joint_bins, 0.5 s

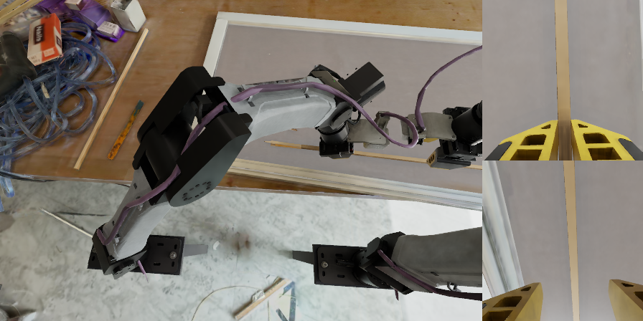R joints -30 95 66 -61 0 -114, 247 -393 73, -1 0 -100, 100 -10 -1, 47. L joints -55 135 106 -38 18 36, 264 -222 19, -5 -48 -88, -100 9 0, 8. Camera 27 -8 545, 35 6 -93, 5 -100 -4

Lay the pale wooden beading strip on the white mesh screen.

128 128 128 128 128 127 129 128 128 128 128 128 128 0
